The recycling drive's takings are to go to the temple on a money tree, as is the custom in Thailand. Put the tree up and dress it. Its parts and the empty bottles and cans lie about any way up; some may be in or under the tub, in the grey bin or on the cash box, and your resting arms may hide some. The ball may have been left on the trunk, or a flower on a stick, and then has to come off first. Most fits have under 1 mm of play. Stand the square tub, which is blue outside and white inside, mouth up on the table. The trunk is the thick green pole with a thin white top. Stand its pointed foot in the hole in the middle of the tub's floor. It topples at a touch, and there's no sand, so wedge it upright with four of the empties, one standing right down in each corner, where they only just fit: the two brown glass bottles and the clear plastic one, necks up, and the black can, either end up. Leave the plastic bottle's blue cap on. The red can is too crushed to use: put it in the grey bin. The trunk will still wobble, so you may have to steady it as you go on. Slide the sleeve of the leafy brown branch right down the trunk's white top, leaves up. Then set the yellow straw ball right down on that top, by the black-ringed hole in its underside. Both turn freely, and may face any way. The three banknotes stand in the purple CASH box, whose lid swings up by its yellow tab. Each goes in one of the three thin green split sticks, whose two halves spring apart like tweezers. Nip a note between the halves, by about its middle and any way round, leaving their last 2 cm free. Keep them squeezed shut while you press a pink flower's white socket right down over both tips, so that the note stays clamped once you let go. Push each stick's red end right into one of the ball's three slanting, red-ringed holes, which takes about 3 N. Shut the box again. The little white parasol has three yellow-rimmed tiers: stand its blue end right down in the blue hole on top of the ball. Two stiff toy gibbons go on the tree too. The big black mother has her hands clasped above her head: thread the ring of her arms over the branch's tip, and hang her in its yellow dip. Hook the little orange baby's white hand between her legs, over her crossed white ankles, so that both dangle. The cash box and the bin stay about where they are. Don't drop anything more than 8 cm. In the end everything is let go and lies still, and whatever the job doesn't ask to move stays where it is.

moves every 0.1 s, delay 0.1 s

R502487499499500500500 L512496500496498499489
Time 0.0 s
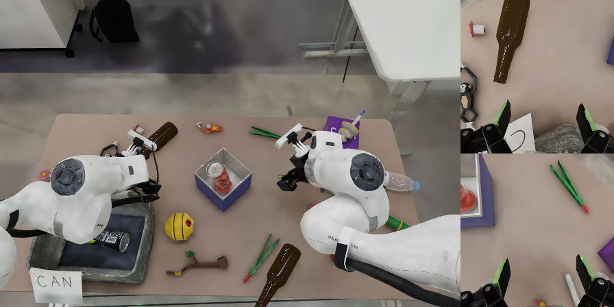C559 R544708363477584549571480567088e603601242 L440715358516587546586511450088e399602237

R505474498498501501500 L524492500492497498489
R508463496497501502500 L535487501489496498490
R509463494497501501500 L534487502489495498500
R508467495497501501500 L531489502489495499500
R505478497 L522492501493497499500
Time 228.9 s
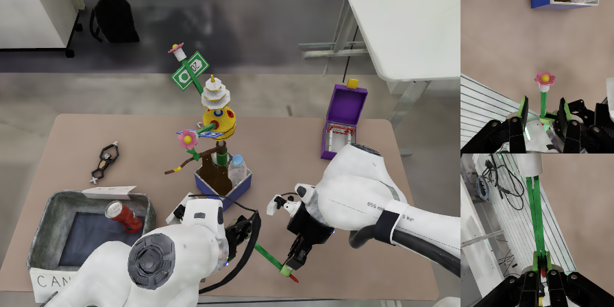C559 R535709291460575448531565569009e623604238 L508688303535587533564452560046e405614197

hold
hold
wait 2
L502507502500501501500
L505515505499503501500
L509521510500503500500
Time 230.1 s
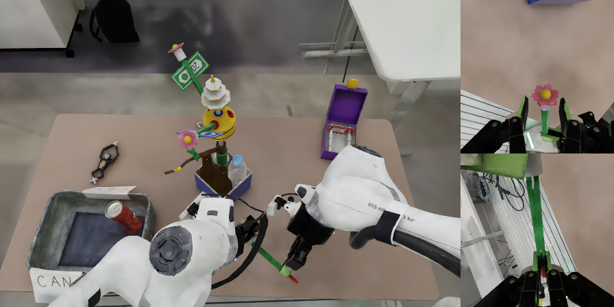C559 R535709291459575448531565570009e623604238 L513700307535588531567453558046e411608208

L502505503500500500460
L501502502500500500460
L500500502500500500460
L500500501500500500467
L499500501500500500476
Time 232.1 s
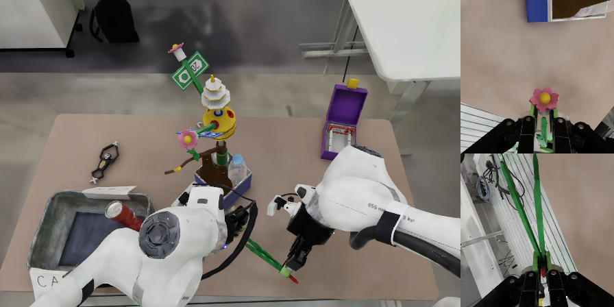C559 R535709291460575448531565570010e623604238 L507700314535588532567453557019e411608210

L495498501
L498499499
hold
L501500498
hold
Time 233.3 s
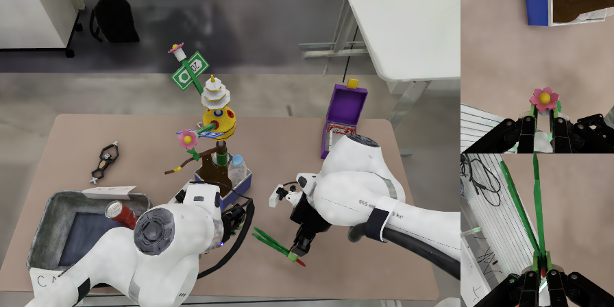C559 R543714303472586457533551580010e618603241 L506699314536588531567453557019e410608210

R518510527509495491491
R518510527508496492491
R517510526508496492491
R519510528509496492491
R518510527509495492491
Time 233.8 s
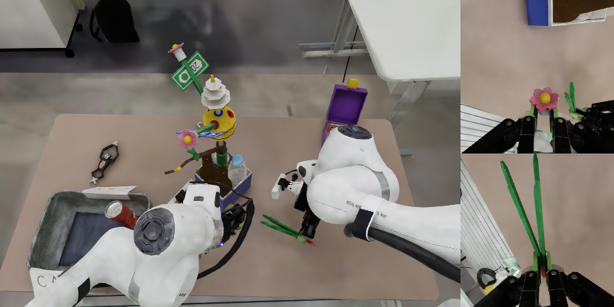C559 R552719318487595470533532589010e613602245 L506699314536588531567453557019e410608210

R517510526508496492491
R518510528508496491491
R518509527508496491491
R517509526508495492491
R517509526508496492491
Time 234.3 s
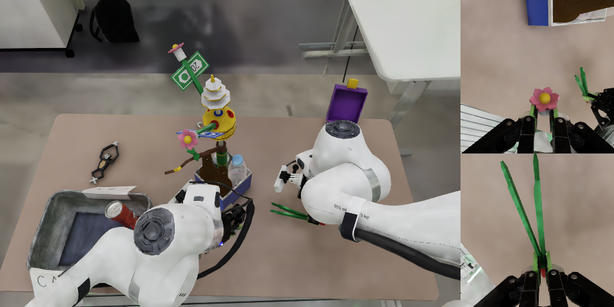C559 R560724332503599484529515595010e608602249 L506699314536588531567453557019e410608210

R517509525507497492491
R509506515504498495491
R507503512504498496491
R508502512504498496491
R510504513504498495491
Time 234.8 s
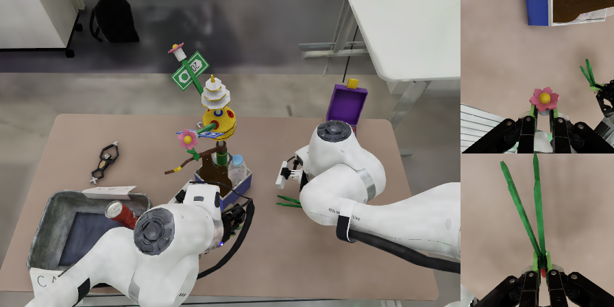C559 R565726340512599492526504597010e604602253 L506699314536588531567453557019e410608210

R506505511503498496491
R504503509503498497491
R504501507502499498491
R505501506502499498491
R505502507502499498491
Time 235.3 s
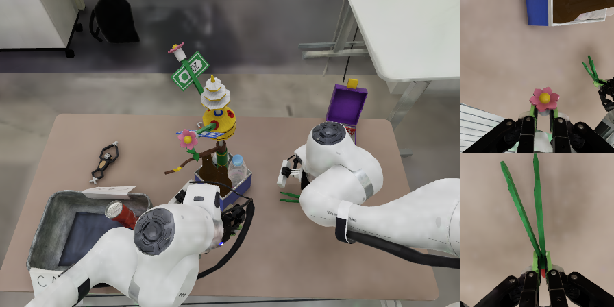C559 R569728345518598498523498597010e602602255 L506699314536588531567453557019e410608210

R504502506502499498491
R503502505
R502500503
hold
hold
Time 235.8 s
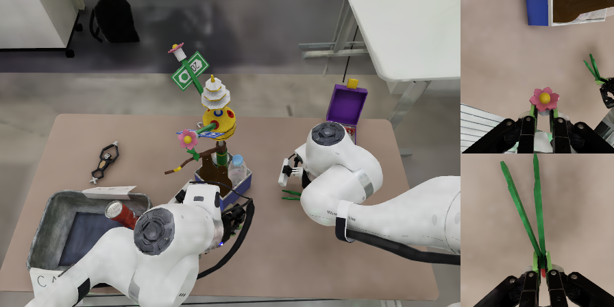C559 R570729347519598499522496597010e601602257 L506699314536588531567453557019e410608210

hold
R500510501502500499491
R500521501
R500524500
R500517500
R500503501501500500524
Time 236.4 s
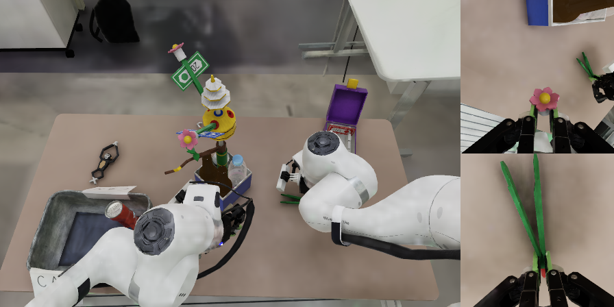C559 R570737347520598501522495597010e599603260 L506699314536588531567453557019e410608210

R500500500501500500524
R500500499500500500523
R500500499500500500514
R500500499500500500506
hold
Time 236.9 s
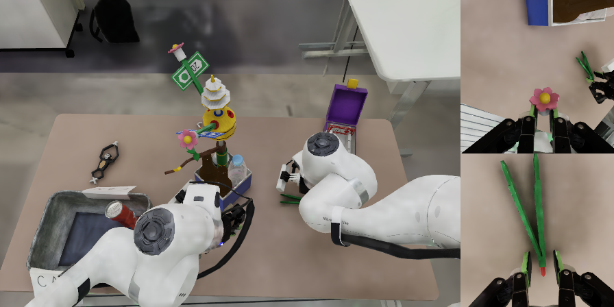C559 R570737347520598501522494597034e599603259 L506699314536588531567453557019e410608210

R498491499
R497481499
R496471499
R495468499
R494480500499499503512
